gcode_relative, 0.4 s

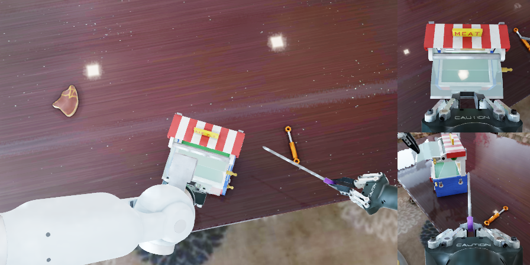R 384 -318 135, 50 58 -64, 76 -66 0, 11. L 437 8 164, 38 -20 -90, -46 -89 0, 26. Camera 183 38 1148, 35 -7 -93, -19 -98 0

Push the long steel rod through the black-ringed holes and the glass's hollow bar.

T1 G91 G1 X-9.2 Y27.8 Z20.9 A0.3 B-0.4 C12.2 S0.0
T2 G91 G1 X0.0 Y0.0 Z0.0 A0.0 B0.0 C0.0 S0.0
